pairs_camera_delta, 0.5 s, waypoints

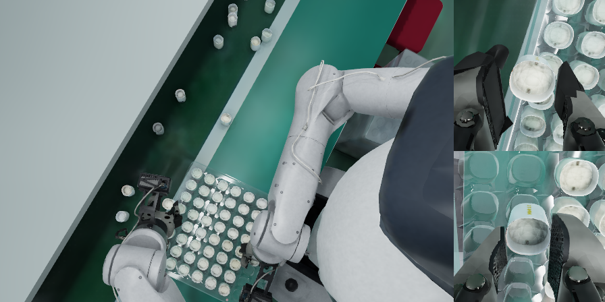R 70 279 891, -13 48 87, -94 -34 5, 28. L -147 133 871, 8 -34 94, 99 16 -2, 29. Camera 1011, 0 -18 -98

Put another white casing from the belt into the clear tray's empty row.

R: position x=+2 y=+2 z=+16 rotation rx=-0.1 ry=+0.1 rz=-0.3 grip=-28 | L: position x=+0 y=+0 z=+0 rotation rx=-0.1 ry=+0.0 rz=+0.0 grip=-29
